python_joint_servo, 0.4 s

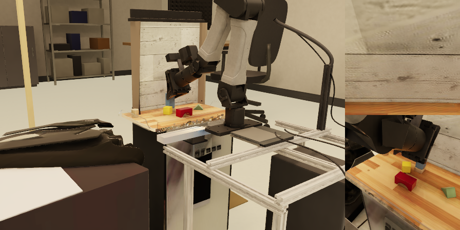R joints 1 81 20 35 0 0, 349 7 58, 90 1 -44, 1 -100 0, 24. Camera -720 754 324, 79 -56 -25, -58 -82 1
arm.servo_j([0.021, 1.408, 0.349, 0.604, 0.006, 0.003])
arm.gripper.move(0.024)

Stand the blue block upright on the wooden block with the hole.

arm.servo_j([0.042, 1.346, 0.366, 0.487, 0.049, 0.035])
arm.gripper.move(0.054)
